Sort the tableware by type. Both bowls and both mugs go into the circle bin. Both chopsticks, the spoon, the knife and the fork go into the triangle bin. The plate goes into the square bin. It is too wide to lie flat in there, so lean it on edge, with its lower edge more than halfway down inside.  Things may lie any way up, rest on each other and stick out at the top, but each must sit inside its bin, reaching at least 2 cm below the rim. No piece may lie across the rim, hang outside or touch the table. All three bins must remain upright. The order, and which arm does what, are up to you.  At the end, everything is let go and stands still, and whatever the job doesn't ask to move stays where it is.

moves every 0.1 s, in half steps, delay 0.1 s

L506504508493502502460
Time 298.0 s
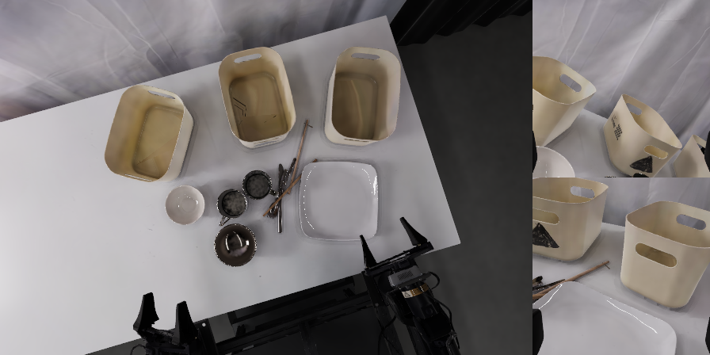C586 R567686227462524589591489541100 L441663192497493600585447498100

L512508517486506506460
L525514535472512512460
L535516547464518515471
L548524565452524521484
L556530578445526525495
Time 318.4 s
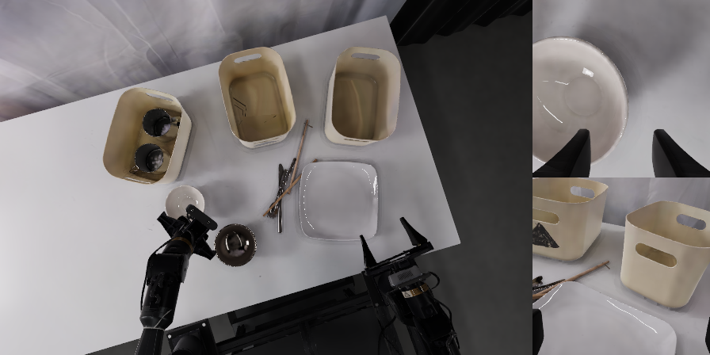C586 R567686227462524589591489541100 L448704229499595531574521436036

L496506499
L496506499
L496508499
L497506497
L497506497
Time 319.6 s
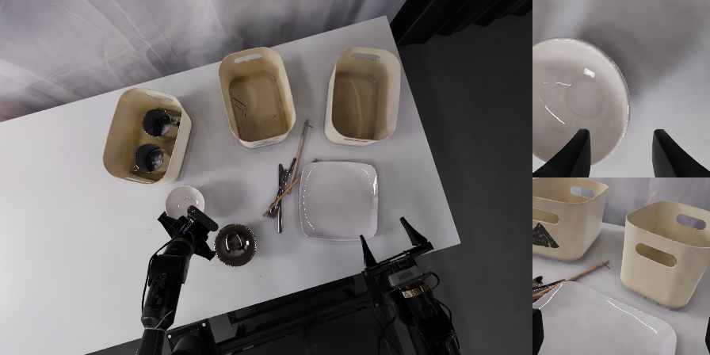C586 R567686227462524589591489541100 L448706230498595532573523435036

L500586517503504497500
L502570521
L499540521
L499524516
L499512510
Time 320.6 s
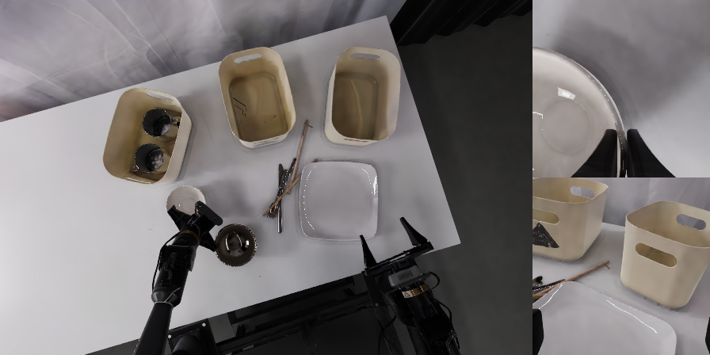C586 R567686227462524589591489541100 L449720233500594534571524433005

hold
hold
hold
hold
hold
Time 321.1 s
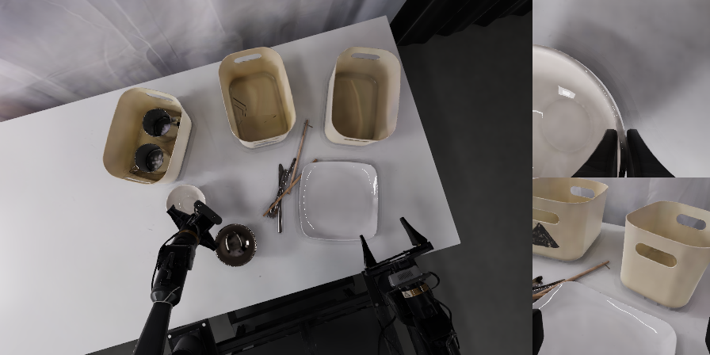C586 R567686227462524589591489541100 L449720233501594534571523434005

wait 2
L504462490499498501496
L509422484497496500496
L513378471499492499496
L519348468501490499496
L511344488507488501496
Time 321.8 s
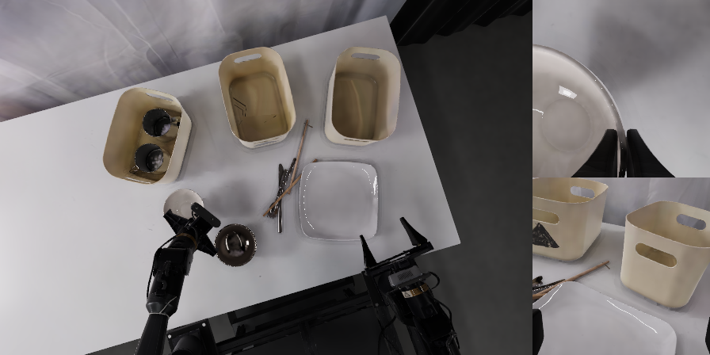C586 R567686227462524589591489541100 L450707229501596529575519436005

L499350504509488503496
L481360532511490505496
L470362552513492507496
L459384569516492507496
L450408579516492507496
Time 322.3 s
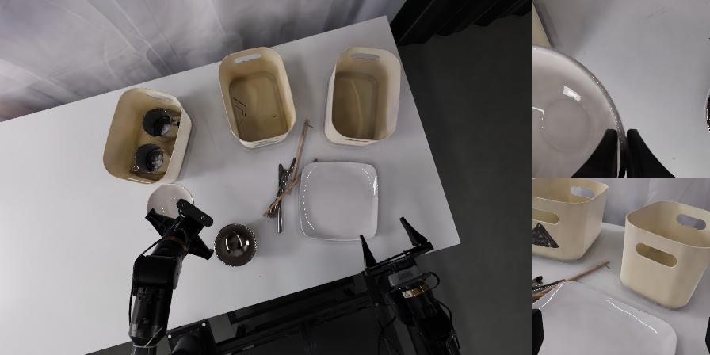C586 R567686227462524589591489541100 L448679236497594534579523443005

L441448585513492504496
L437472589513492501496
L428500600513492495496
L425518608511490491496
L428540611510490487496
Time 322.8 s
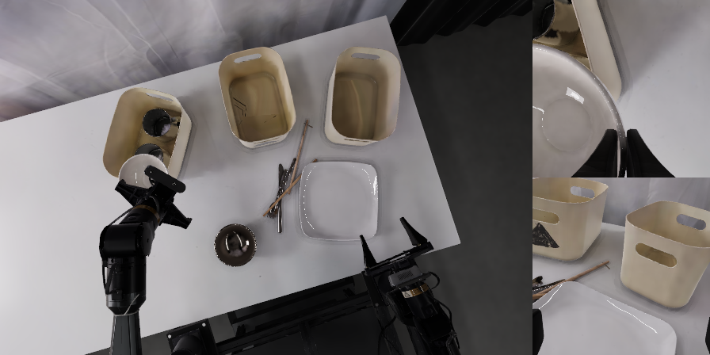C586 R567686227462524589591489541100 L434678254496593537583524450005

L432554609509490484496
L453558582505494486496
L470554557500496489496
L491550527493500493496
L503548511487502496496
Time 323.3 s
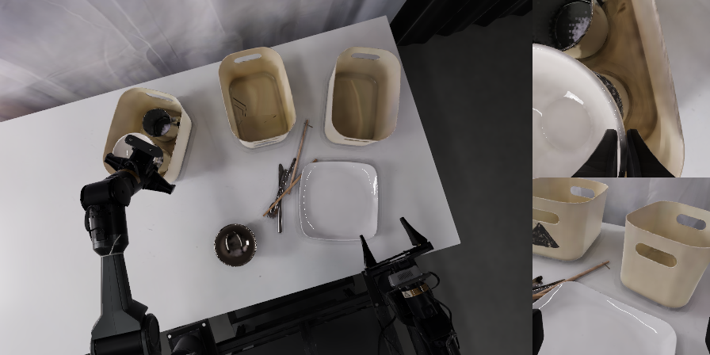C586 R567686227462524589591489541100 L424695269503594533588514454005

L506536503490504499496
L506522503
L504500507
L504492507
L503492506504500501514
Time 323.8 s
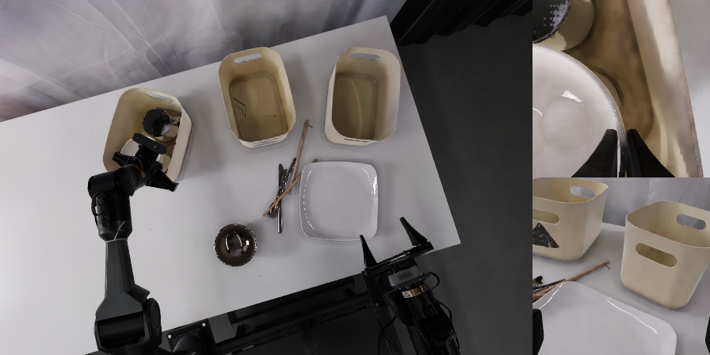C586 R567686227462524589591489541100 L424701268504596527587510452005

L502492507504500501512
L502492507504500501508
L502492507
L503492506
L503492506
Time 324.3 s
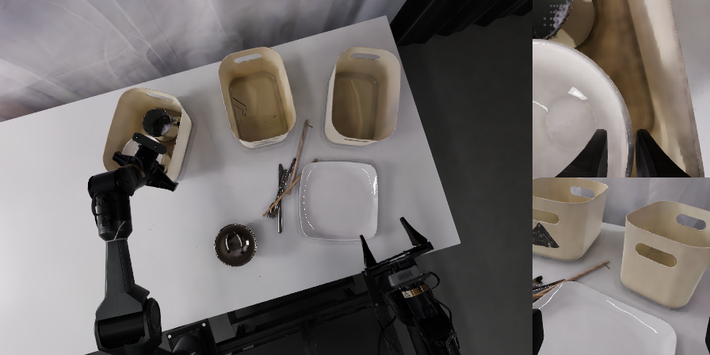C586 R567686227462524589591489541100 L424701268504596528587510452017

L503494503
L501494501
L501494501
L500496500
L500496500
L500496500
L500496500
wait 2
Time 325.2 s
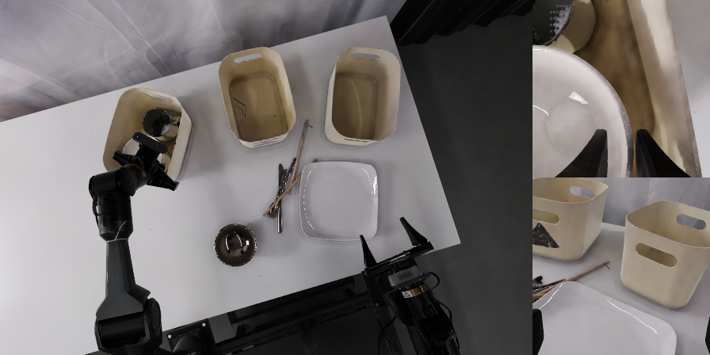C586 R567686227462524589591489541100 L425700269504596529587511452017

hold
hold
L500462489506502503500
L499422477509506505500
L509414462510512507500
L517426447506516508500
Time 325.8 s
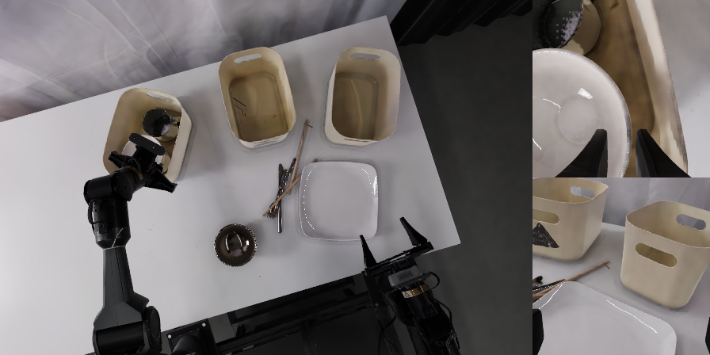C586 R567686227462524589591489541100 L425690267503594535586516451017

L535470431496518507500
L552504422489520506500
L577534402485524505500
L593550387485526505500
L601552376487528505520
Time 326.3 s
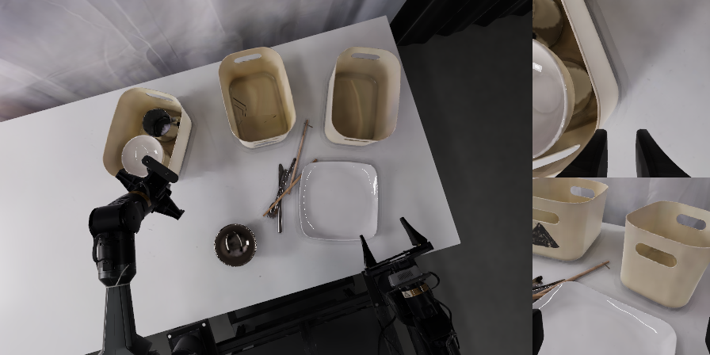C586 R567686227462524589591489541100 L437688250504596529577516438017

L601550373490530504520
L600544374494532503510
L599542376496532502500
L596542376497532500500
L594544374496530499500
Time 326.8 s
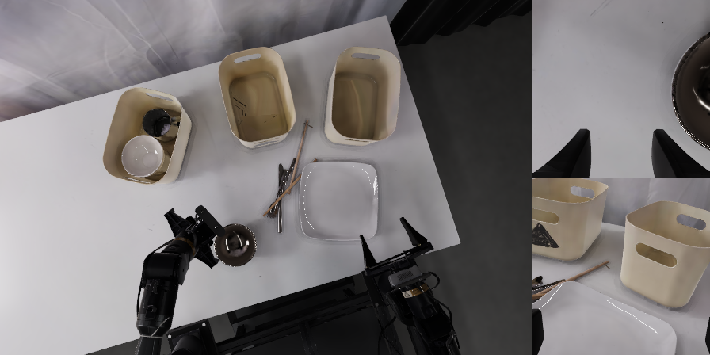C586 R567686227462524589591489541100 L459696223509597524559514421036

L592544377497530497500
L586544380498528496500
L571536402498524496500
L557528425498518496500
L531516458498510496500
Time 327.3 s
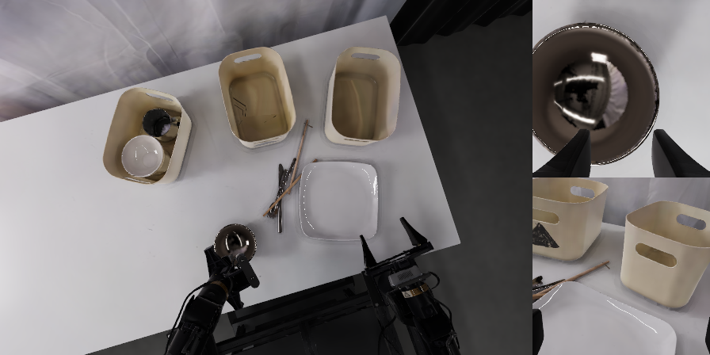C586 R567686227462524589591489541100 L477703200516597520541512410036

L514510480
L501508493
L501506496
L500506494
L500508494
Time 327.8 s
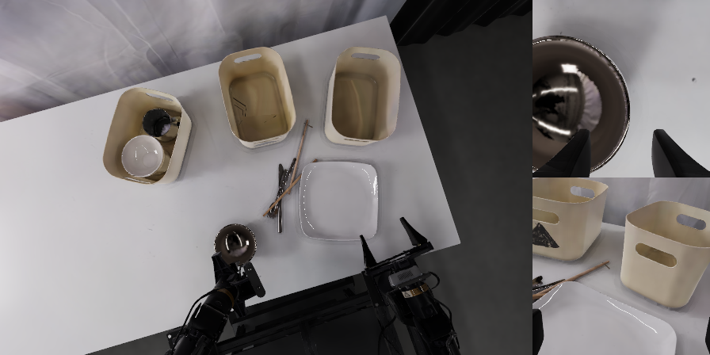C586 R567686227462524589591489541100 L478703198517596521540512409036

L500506494
L500504497
hold
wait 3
L504542504
L509582508
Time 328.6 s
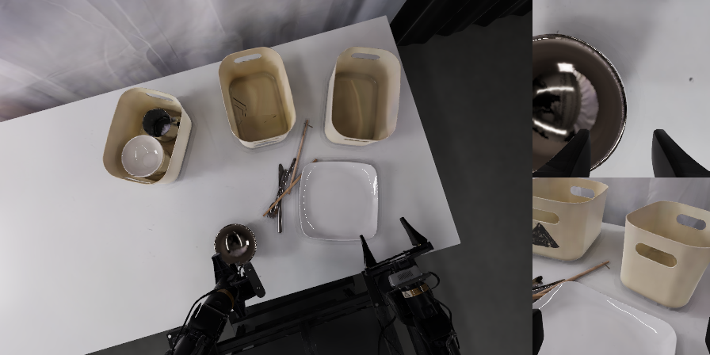C586 R567686227462524589591489541100 L478705198518596520540512409036

L512586511
L513570515
L512542514
L509528511
L506516506
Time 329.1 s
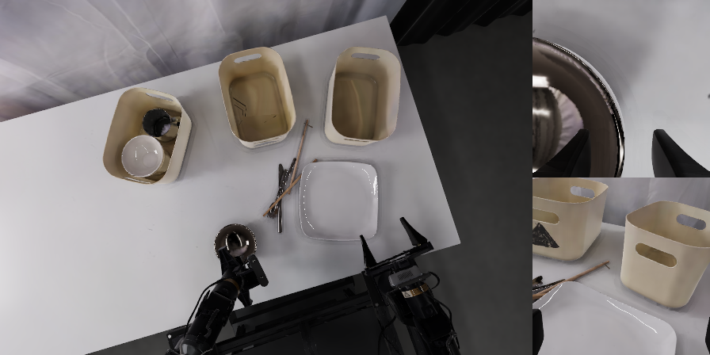C586 R567686227462524589591489541100 L480718200518596520541511409036

L503508503
L500504500499500501464
L500504500499500501464
L500504500499500501480
L500502500500502503491
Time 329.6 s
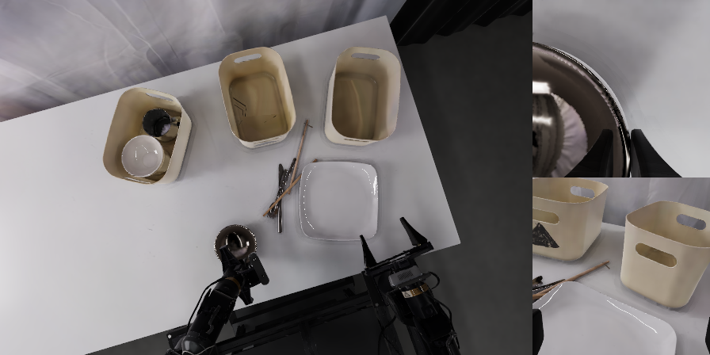C586 R567686227462524589591489541100 L481719200518596520541511409010

L500502500499502501491
L500502500499500501491
hold
hold
hold
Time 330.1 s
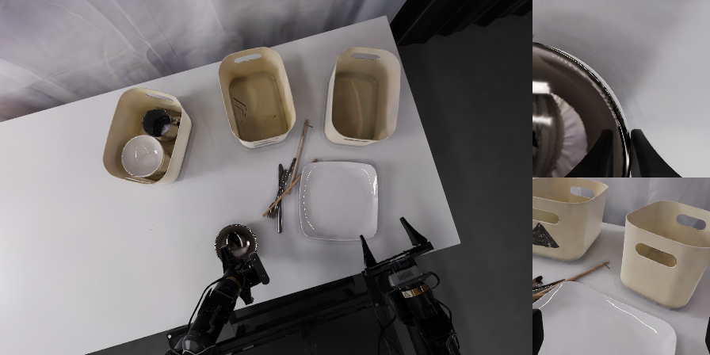C586 R567686227462524589591489541100 L481719200518596520541511409010

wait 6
L489464512501496501491
L481426526503494500491
L456398561509484503491
L436380596516478501491
L421372618523474502491
